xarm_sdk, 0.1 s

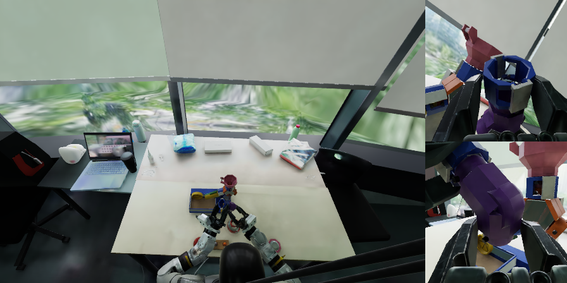R 323 -2 171, 67 69 26, 72 -70 0, 36. L 311 39 232, 83 -38 41, -55 -67 49, 40. Camera -73 66 1016, 70 4 -71, 6 -100 0
right.set_servo_cartesian([322.9, -1.9, 171.5, 0.2, -75.0, -134.2])
right.set_gripper_position(370)
left.set_servo_cartesian([311.0, 38.6, 231.8, 50.2, -50.3, 97.9])
left.set_gripper_position(412)

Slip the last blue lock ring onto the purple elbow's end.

right.set_servo_cartesian([322.8, -1.8, 171.6, 0.0, -75.0, -134.0])
right.set_gripper_position(0)
left.set_servo_cartesian([311.0, 33.5, 228.3, 49.9, -50.4, 98.0])
left.set_gripper_position(0)
